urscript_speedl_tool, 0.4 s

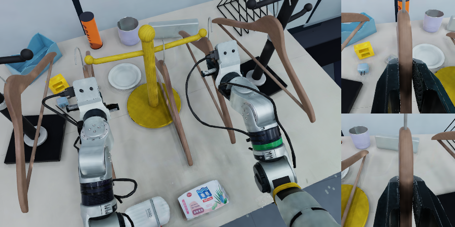R 108 524 470, -29 31 90, 95 0 31, 12. L -196 521 369, -31 31 90, 95 4 31, 12. Camera 697, 0 86 50, 100 0 0

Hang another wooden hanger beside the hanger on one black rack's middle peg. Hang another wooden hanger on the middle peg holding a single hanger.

speedl(in_tool([0.126, 0.059, -0.117, 0.33, 0.00, -0.09]), a=5) # right
rq_move(255) # right
speedl(in_tool([0.129, -0.094, -0.124, -0.44, 0.01, 0.13]), a=5) # left
rq_move(255) # left
